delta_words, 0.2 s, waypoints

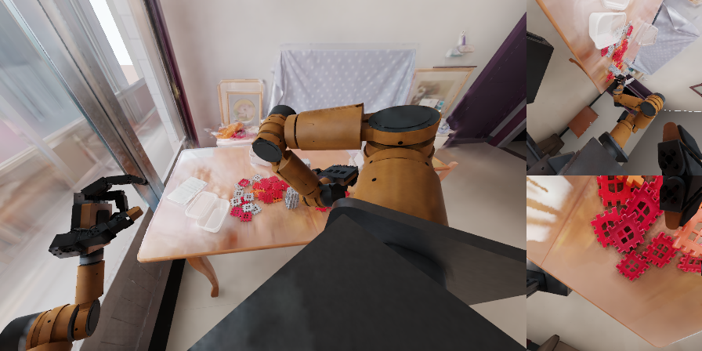R 370 641 613, 14 98 -11, -98 12 -15, 50, tips -94 -74 149, -111 -133 150, -79 -142 149, -38 -90 42, -19 -109 35. L -334 356 302, 97 -2 26, -26 -10 96, 69, tips -93 70 152, -117 143 154, -92 160 151, -37 91 42, -18 109 35. Base. Head -38 42. Camera 685, 0 66 75, 100 0 0

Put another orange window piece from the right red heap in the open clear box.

R left 1 up 1 close 2t500500500i500500501r500500500l500500500 L up 1 close 1t500500500i500500500m500500500r500500500l500500500 B500500500 E500500
